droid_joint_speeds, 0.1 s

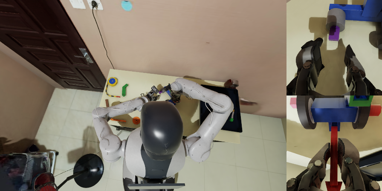R joints 38 -59 -49 -95 32 13 68, 385 -223 107, -16 -9 -98, 54 -84 -1, 12. L joints 25 -60 -1 -98 31 20 -19, 462 -65 66, 56 -64 -52, -77 -64 -5, 36. Camera 26 56 1227, 34 1 -94, -1 -100 -1

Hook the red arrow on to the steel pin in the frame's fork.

[0.06, -0.09, -0.16, 0.00, 0.14, -0.06, -0.14, 1.00, 0.00, 0.00, 0.00, 0.00, 0.00, 0.00, 0.00, 0.70]
